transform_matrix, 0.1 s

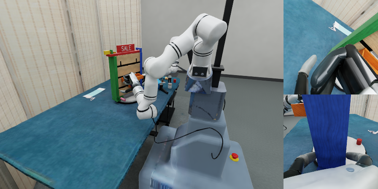R 442 -136 87, 16 95 -25, 98 -18 -5, 61, tips -4 85 134, -14 136 153, -15 87 76, -34 79 72, -51 80 66. L 427 156 167, 83 -17 -53, 15 -85 51, 63, tips 4 81 135, 19 137 152, 21 87 84, 37 78 73, 54 80 67. Camera 1 906 486, 34 -85 -40, -93 -37 -1
right matrix: 0.096 0.982 0.163 0.442 0.239 -0.182 0.954 -0.136 0.966 -0.052 -0.252 0.087; gripper: 0.061; thumb: -0.004 0.085 0.134; index: -0.014 0.136 0.153; middle: -0.015 0.087 0.076; ring: -0.034 0.079 0.072; little: -0.051 0.080 0.066
left matrix: 0.540 0.150 0.828 0.427 0.500 -0.848 -0.173 0.156 0.677 0.508 -0.533 0.167; gripper: 0.063; thumb: 0.004 0.081 0.135; index: 0.019 0.137 0.152; middle: 0.021 0.087 0.084; ring: 0.037 0.078 0.073; little: 0.054 0.080 0.067

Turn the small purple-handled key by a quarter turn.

right matrix: 0.096 0.982 0.164 0.442 0.239 -0.183 0.954 -0.136 0.966 -0.052 -0.252 0.087; gripper: 0.056; thumb: -0.004 0.084 0.135; index: -0.014 0.135 0.153
left matrix: 0.595 0.233 0.769 0.434 0.584 -0.783 -0.215 0.157 0.552 0.577 -0.602 0.168; gripper: 0.073; index: 0.019 0.138 0.152; ring: 0.037 0.078 0.072
